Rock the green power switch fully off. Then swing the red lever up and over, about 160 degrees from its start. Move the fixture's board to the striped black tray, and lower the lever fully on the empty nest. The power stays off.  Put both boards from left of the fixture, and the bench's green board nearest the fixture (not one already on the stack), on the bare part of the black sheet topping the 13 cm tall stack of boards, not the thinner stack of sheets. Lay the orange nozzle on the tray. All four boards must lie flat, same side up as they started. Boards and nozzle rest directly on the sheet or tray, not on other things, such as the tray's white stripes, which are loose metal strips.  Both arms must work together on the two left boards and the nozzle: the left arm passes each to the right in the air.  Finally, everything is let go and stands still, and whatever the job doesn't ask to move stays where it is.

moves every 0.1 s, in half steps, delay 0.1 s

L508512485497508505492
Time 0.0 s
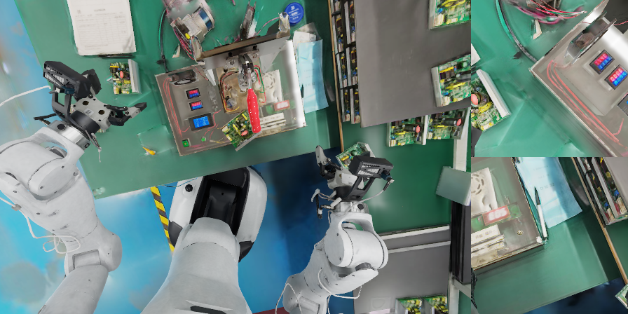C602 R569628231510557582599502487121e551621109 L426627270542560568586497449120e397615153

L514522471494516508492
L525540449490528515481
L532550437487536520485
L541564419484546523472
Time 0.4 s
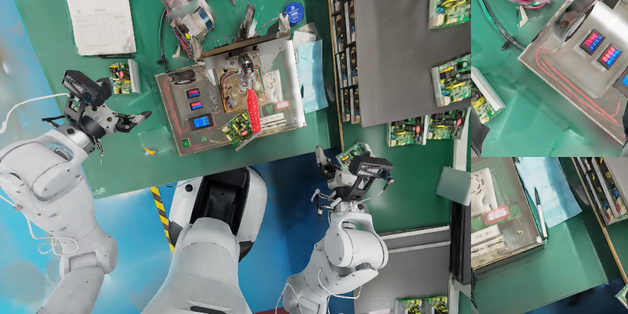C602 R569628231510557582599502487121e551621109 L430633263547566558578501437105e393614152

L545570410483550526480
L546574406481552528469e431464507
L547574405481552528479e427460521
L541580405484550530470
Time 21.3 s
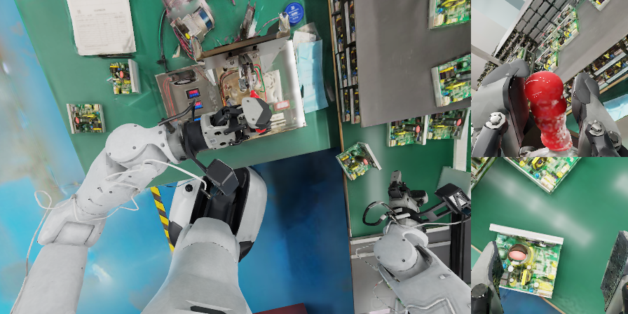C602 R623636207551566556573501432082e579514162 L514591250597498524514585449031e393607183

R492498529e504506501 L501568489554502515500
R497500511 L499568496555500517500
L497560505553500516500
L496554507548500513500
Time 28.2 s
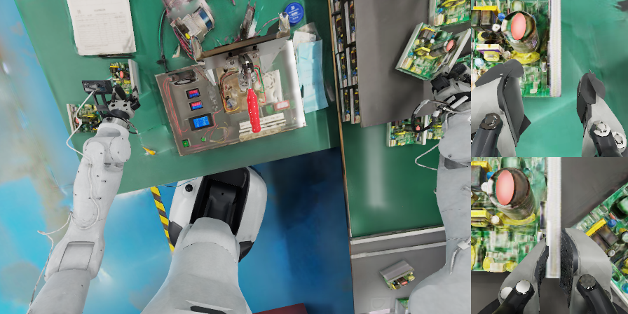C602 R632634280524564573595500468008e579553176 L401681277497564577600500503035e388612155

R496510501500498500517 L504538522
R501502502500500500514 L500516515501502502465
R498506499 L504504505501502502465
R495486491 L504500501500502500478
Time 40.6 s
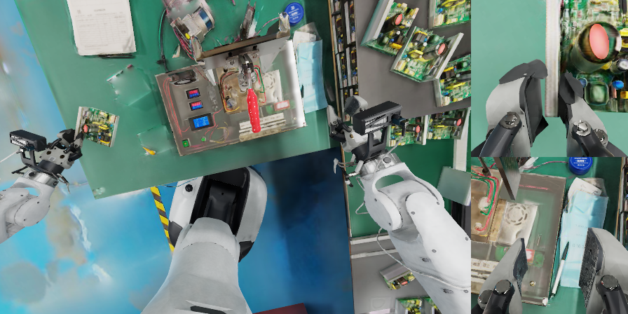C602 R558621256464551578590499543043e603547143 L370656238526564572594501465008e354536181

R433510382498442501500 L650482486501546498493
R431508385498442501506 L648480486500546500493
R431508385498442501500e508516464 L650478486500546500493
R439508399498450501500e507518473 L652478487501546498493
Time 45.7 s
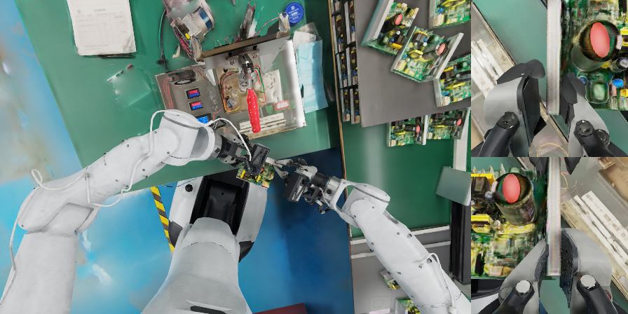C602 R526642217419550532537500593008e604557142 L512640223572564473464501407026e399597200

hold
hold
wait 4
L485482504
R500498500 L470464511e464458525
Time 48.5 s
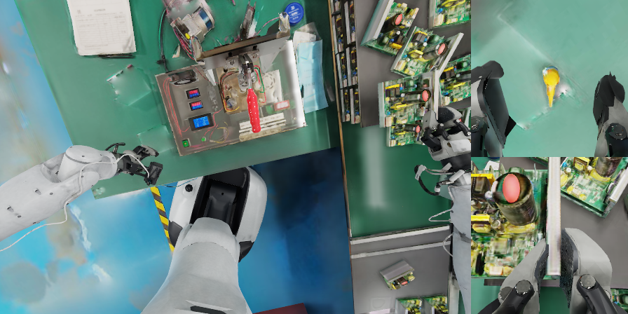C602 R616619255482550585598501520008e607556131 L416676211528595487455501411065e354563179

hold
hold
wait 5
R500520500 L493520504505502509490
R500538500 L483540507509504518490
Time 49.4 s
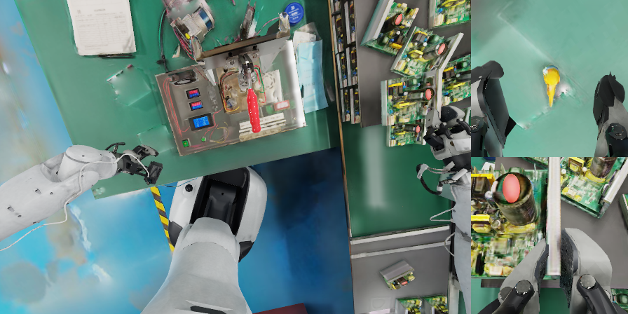C602 R617619255483550585598500519008e606556132 L415677212527595488455501411063e355564179

R499566496 L481560507511508524477
R501578496 L479574508512508526483
R499568496 L490566501506504515486
R499554496 L497552497502502506494
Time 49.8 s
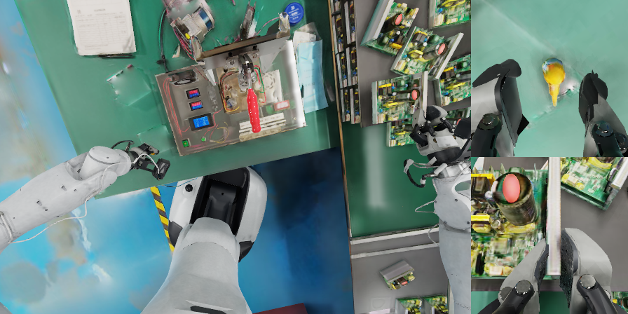C602 R617629256483549585598500519008e605559135 L411689214511599495450501413041e358572180

R499528496498498501517 L495528497501500502489
R498514494498498501517 L499510498500500500491
R501506496499500498514 L498502499500500500495
R499508496
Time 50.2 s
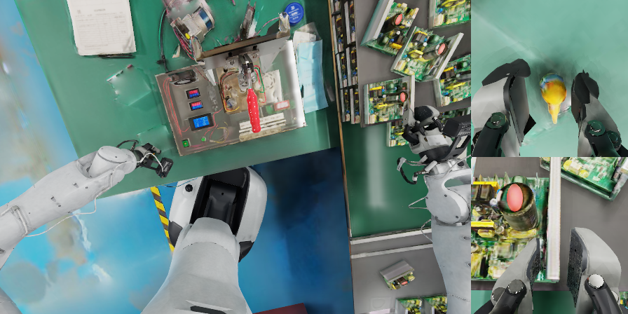C602 R617633256483549585598501519022e605561137 L411694214510599495450501413030e360576181

R498508494
R498508494
R499508496
R499506496 L499500498500500500470
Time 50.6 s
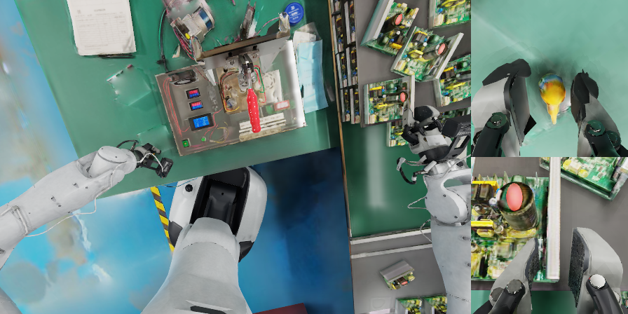C602 R617634256483550585598500519023e605561137 L411694214510599495450501413029e360576181

R499504498 L500500500500500500470
L500500500500500500482
L500498500500500500482
L500498500500500500482
R502480493
R504458486
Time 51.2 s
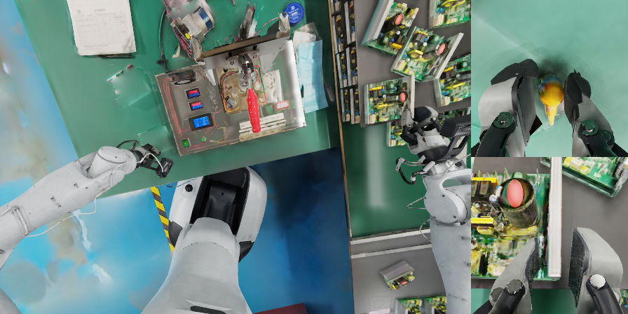C602 R616634255483550585598500519023e605560136 L411694214510599495450501413019e360576181

R508426471502500501508 L500478500
R506406457502498501508 L500456500e488464508
R456438450508486506509 L516426504498500494490e481448507
R403476451515472510505e503510439 L531406506497500488490
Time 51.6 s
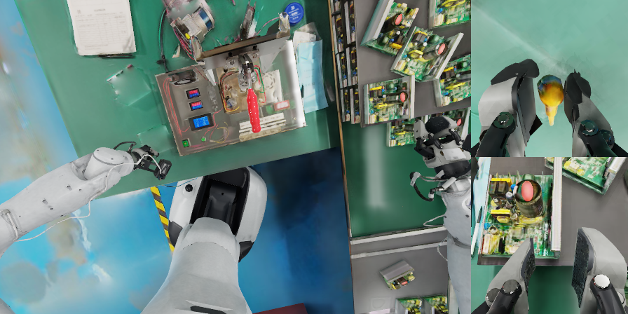C602 R616622248481550585598501521031e607557126 L411688213511599494451500413019e358572181

R370516448514464513500e500520458 L571408509490498472490
R371530450513466515500 L605418511484496459490
R366534453512466513500 L624426510480494452490
R366534453512466513500 L628430511479494450490
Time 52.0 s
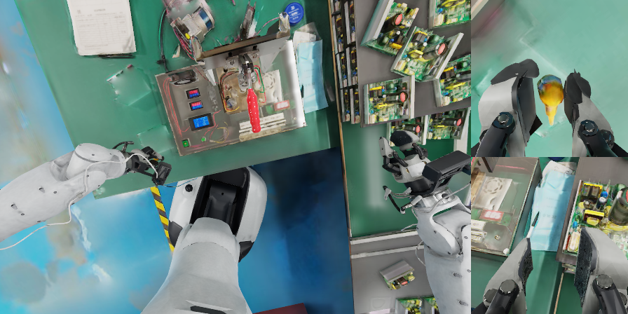C602 R592624239457538582590505544034e607559119 L427671212533593484453501412019e356566182

R366534453512464513500 L626432511479494450490
R366534453512464513500 L626432511481494449490
R366532453513464515505 L628434509479494448490
R366532453513464515505e490542530 L628434509479494448490
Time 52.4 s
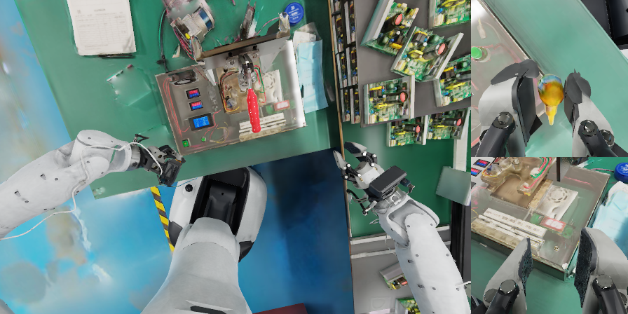C602 R565629230435525572575506566035e607563122 L453657213564572473457504410019e360572186

R366534453512464513500e487550533 L626434509479494450490e542544531
R368532455512466513500 L628432509477494450490e549544534
R368532455512466513500 L624436506477496450490
R368530455512466513500 L624436506479494450490
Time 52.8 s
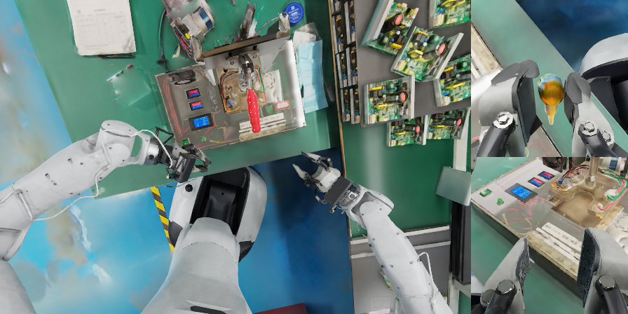C602 R538635221417512555556504583039e604572129 L479643214586538466462503407018e369582191

R386528460510470512500 L609444504481494456490
R401524466509474510500 L597450503483496461490
R429518477509480508500e474542526 L570466505486496473490e550524521
R447514482504486507500e478534517 L551474504490496480490e537510520
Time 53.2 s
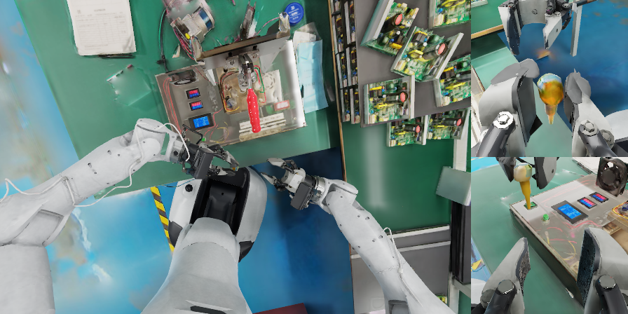C602 R516640214407502537537501593039e599580138 L500631214594506467466501406018e381592194

R478506496501496504500 L523490502498500492490
R492502500 L508496500
R501500502
hold
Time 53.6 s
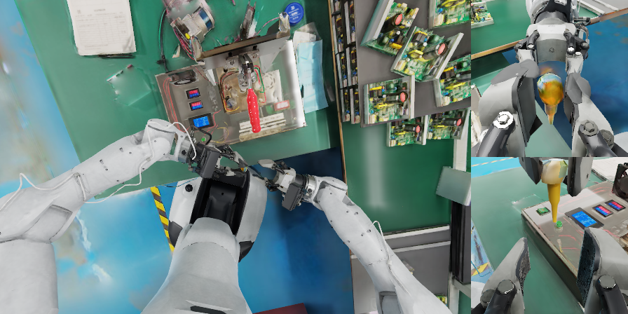C602 R511642212406500533533500594039e596584141 L505629214594500467467501406018e385593196

hold
R478498509
R455496517
R442492517
R446494516
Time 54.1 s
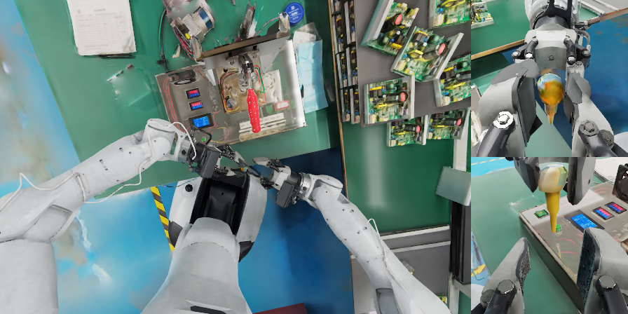C602 R506642214406501534534500594039e595585142 L505629214594500467467501406018e385593196

R469496509501498502462
R488494503501498502462
R501498502500500500474
R500498500500500500493
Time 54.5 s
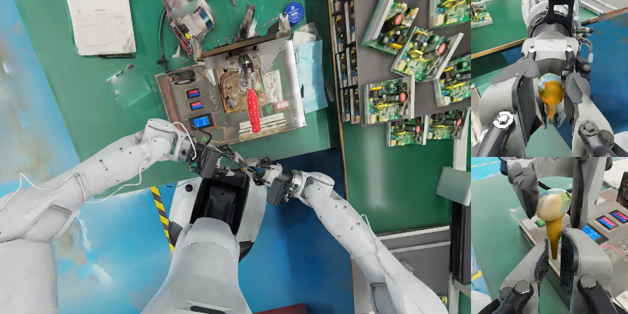C602 R500641216406500533533500594008e593586145 L505629214594500467467501406018e385593196

R500498500500500500493
R500498500500500500493
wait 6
L501502502500500500522
L501502502500500500522
L500500500500500500518
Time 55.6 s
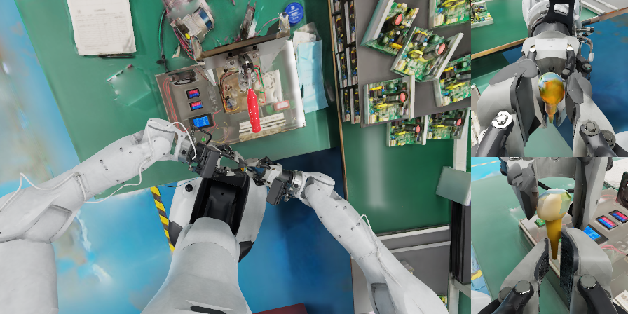C602 R500641216406500533533500594008e593586145 L504629215594500467467501406028e385593196

L503496495
L501498496
L501500498
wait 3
L481500506500500500509
L462500513500500500509
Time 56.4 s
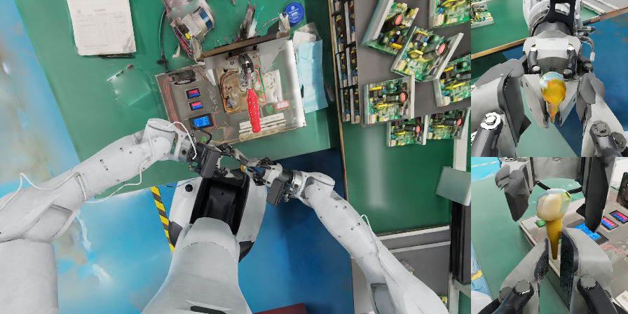C602 R500641216406500533533500594008e594586144 L504629214594499467467501406041e384592196

R521500492 L433502526500498500530
R543500483 L416502533500498500526
R574504460491508496493 L411506536501498502540e464460506
R589506441484514494493 L414504535501498502536e469458509
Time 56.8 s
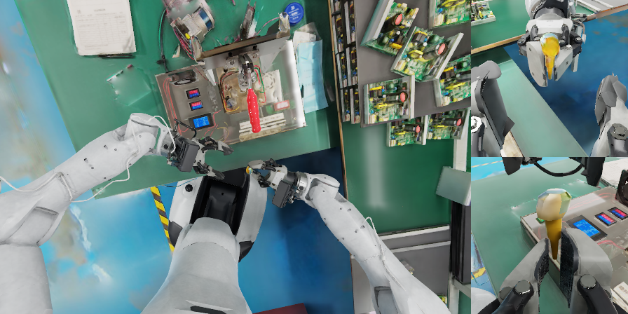C602 R508641212406501535535502594008e597582138 L489629219594498467467501406079e379588196

R600510415472524491493 L433504528501500504540
R601512402464530490493 L450504521501500502525
R602512391462532490493 L476502511500500500513
R600510392462532490493 L490504507
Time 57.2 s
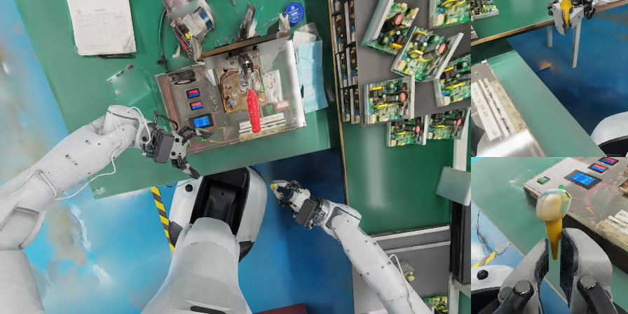C602 R529644194415517550552519583008e604569117 L479629223594499467467501406119e376583197

R602512391462534490493 Le499484511
R602510391462534490493 Le498480515
R602512391461532488493
R602512393461532488493
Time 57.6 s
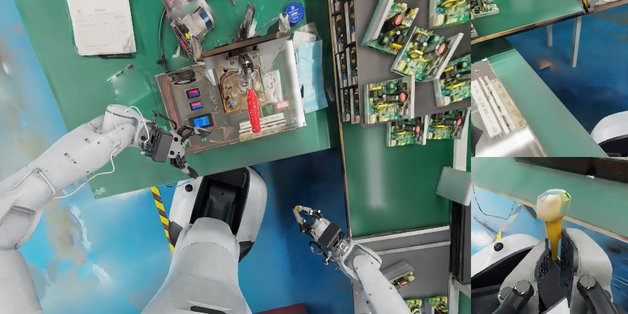C602 R550647172430539560571534561008e603552095 L479629223594499466466501406119e376582198

R602512393464534490493e469410442
R602512393464534490493e468412461
R601514388459532489493
R601514390461532488493 Le499482513
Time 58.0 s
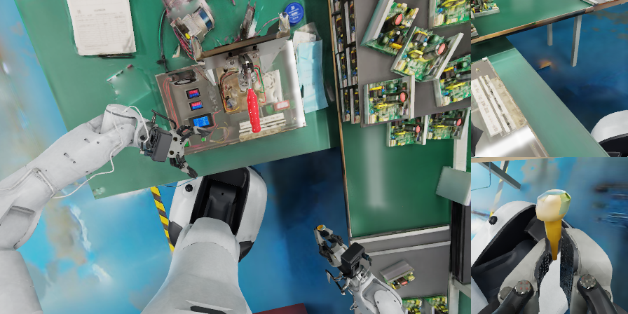C602 R569649153446557562584540536008e598538085 L479629223594499467467501406119e376581198

R604512393463532488493 Le500482515
R606514390461532486493
R606512390461532486493
R604512391461532488493
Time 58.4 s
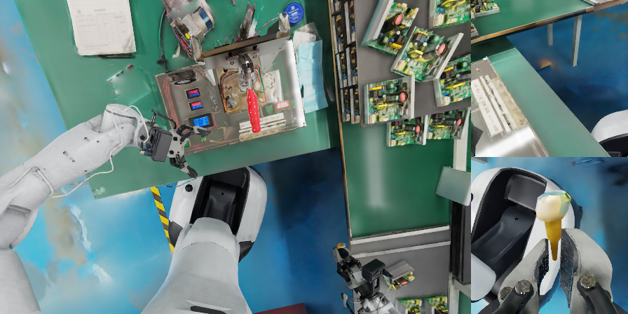C602 R589652131465577553592538505008e592527081 L479629224594499467467501406119e376580200

R606512390461532488493e500470521
R606512390461532488493e506478527
R605512386461530488493 Le501484510
R603512389461530488493 Le501484512
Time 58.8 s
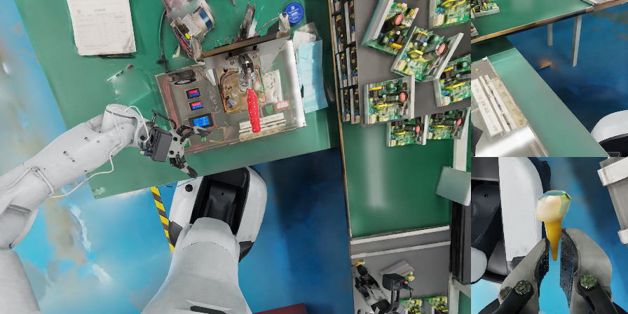C602 R613654106484593534592527470008e592522085 L479629224594499467467501406119e376579200

R604512391461532488493
R602512393461530488493
R598524399463528488493
R591538405468526489493
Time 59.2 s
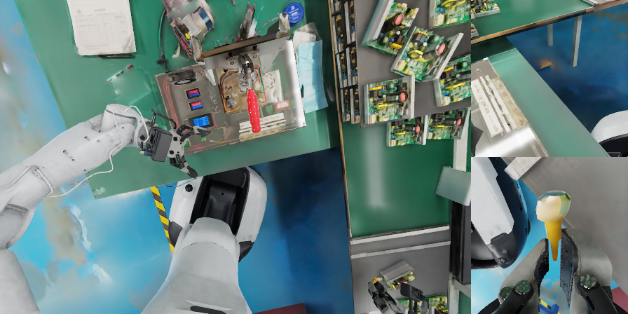C602 R631656086496599512585510448008e595525088 L479629223594499467467501406119e376578201

R552568443480516495493
R518588476491506498493
R498578499 Le501486510
R499554498 Le501486510
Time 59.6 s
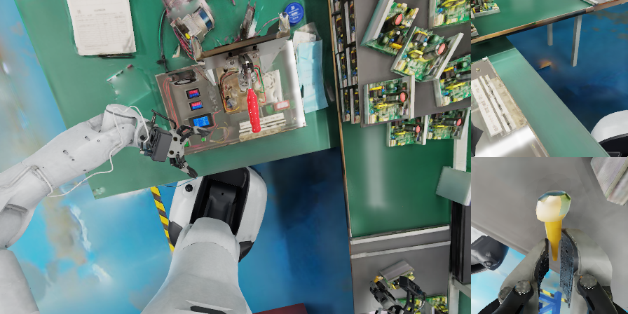C602 R640669077500600501579500439008e601537092 L479629224594499467467501406119e376577202

R503524497499500498514
R500508500500500500507
R500500500500500500505
hold
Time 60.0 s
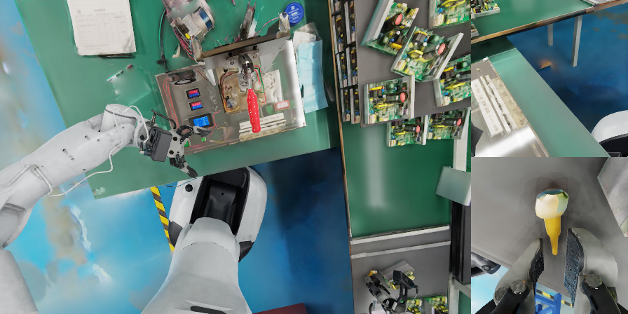C602 R640674077500600500579500439016e602542093 L479629224594499467467501406119e377576203

hold
hold
R500500500500500500511
R500500500500500500511
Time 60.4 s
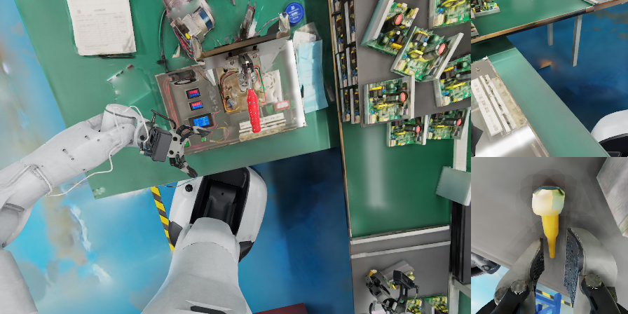C602 R640674077500600500579500439017e602542093 L478629223594499467467501406119e377576203

R500500500500500500508
hold
hold
hold
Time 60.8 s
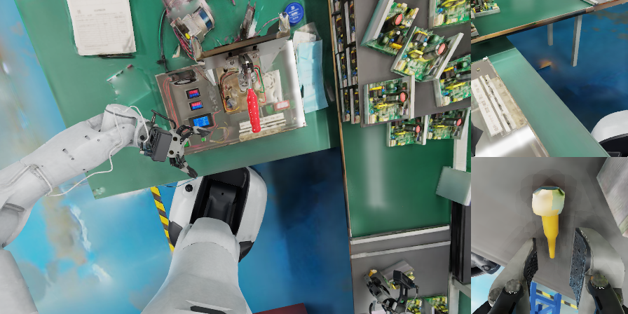C602 R640674077500600500579500439026e602540092 L479629223594499467467501406119e377576203

hold
R500476500502500499506
R500452500505500496506
R504428501520500484524
R501418504534500474521
R496404493536500473540
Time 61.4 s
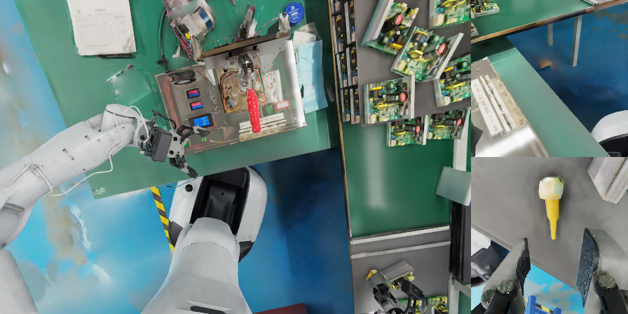C602 R641664078508599511580500440044e599533090 L479629223594499467467501406119e377576203

R496398493534502474540
R498418494524502481540e469450488
R496442495516502489540e480466495 Le502488508
R495472497507500496530 Le502488508
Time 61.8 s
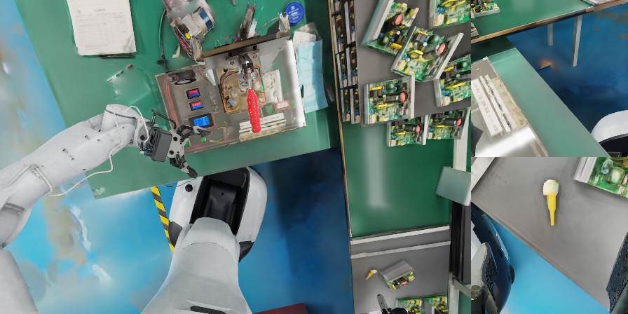C602 R641647078524592532579500439098e592521086 L479629224594499467467501406119e377576203

R498490494501500498516
hold
hold
hold
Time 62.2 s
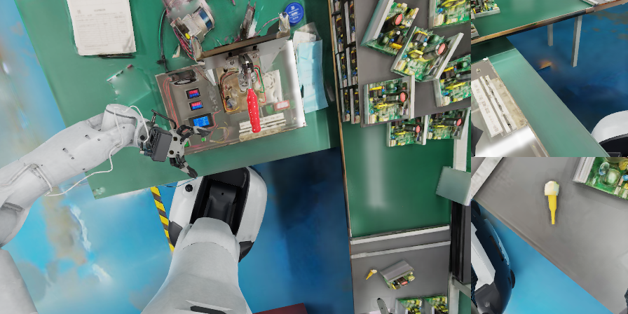C602 R641644078526591534579500439120e591519085 L479629223594499467467501406119e377575204

hold
hold
hold
hold
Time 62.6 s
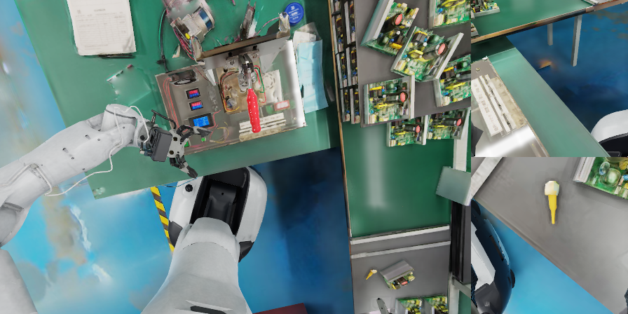C602 R641644078526591534580500439120e591519085 L479629223594499467467501406119e377575204

hold
hold
hold
hold
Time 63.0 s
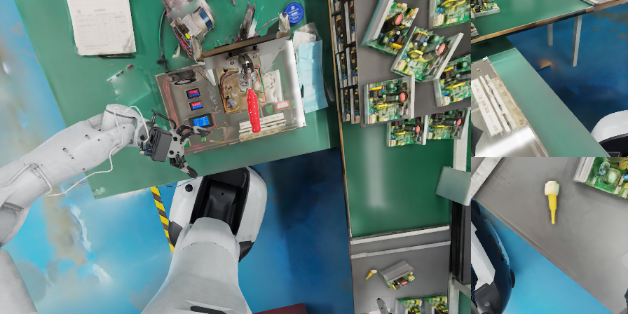C602 R641644078526591534580500439120e591519085 L479629223594499467467501406119e377575204

hold
hold
hold
hold
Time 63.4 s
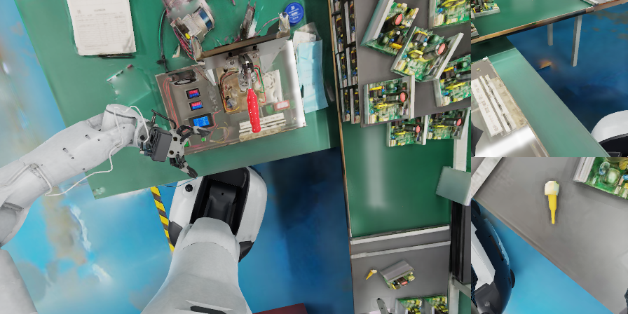C602 R641644078526591534580500439120e591519085 L479629223594499467467501406119e377575204

hold
hold
hold
hold
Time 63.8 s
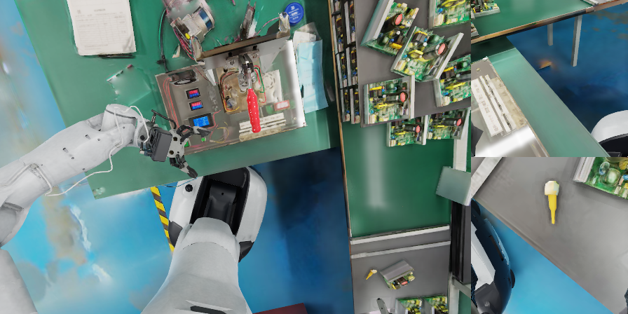C602 R641644078526591534580500439120e591519085 L479629223594499467467501406119e377575204

done
